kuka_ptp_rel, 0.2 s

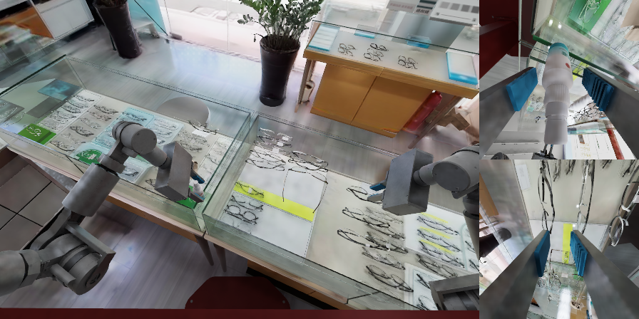R joints 126 -74 70 100 27 -111 -42, 374 -396 113, 28 7 -96, -89 39 -23, 26. L joints -115 -99 119 -82 -25 93 -127, 411 125 57, 2 -43 -91, 100 3 0, 58. Torso joints 348. Base. Head 0 55. Camera 60 0 704, 59 0 -81, 0 -100 1

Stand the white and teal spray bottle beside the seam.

R: GRIP(25.6)
L: PTP_REL {A1 0.00, A2 0.55, A3 0.45, A4 0.00, A5 -0.37, A6 -0.28, A7 -0.28}
L: GRIP(47.4)
